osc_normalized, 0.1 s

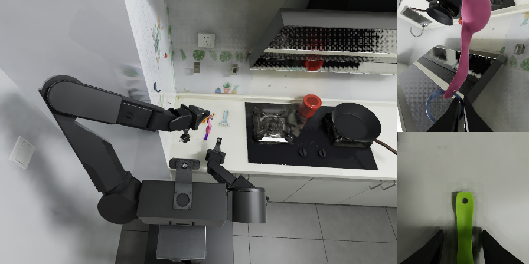R 398 -135 14, 46 -9 -88, -20 -98 0, 43. L 336 -61 530, 50 -77 -40, 70 63 -34, 6. Camera -185 -45 1271, 51 1 -86, 5 -100 1

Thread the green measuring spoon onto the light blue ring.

[0.000, 0.000, 0.000, 0.000, 0.000, 0.000, 0.32, 0.000, 0.000, 0.000, 0.000, 0.000, 0.000, 1.00]
